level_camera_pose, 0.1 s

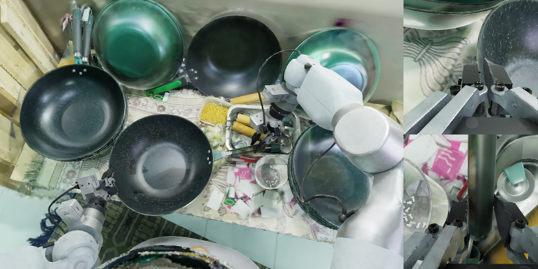R 176 892 333, -34 84 -42, -41 26 87, 24. L -283 859 253, 2 54 84, 94 -29 16, 7. Camera 939, 0 92 39, 100 0 0
R544723333466584458459526587024 L429715313502554584594471516007

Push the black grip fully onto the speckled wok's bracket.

R545721333472588462460525588010 L429715313502554584594471516000
